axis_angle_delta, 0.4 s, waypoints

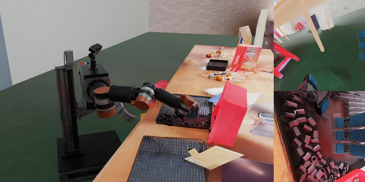R 636 -490 29, -2 -1 -100, -98 -21 2, 22, tips -99 -68 134, -93 -101 129, -68 -118 126, -42 -134 123. L 458 434 -301, 88 28 -38, 27 -96 -7, 144, tips -104 36 147, -157 204 127, -126 221 126, -95 234 127. Base. Head -33 30. Camera -204 -1997 854, 28 90 -34, 95 -30 0

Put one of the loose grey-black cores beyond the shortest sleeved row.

right position: 0.0 0.0 -1.8; rotation: 0.35 0.57 -0.74 0.2; gripper: 2.5; thumb: 0.0 0.0 0.0; index: 0.0 0.0 0.0; middle: 0.0 0.0 0.0; ring: 0.0 0.0 0.0
left position: 0.0 0.0 0.0; gripper: 14.4; thumb: 0.0 0.0 0.0; index: 0.0 0.1 0.0; middle: 0.0 0.0 0.0
base: 0.0 0.0 0.0
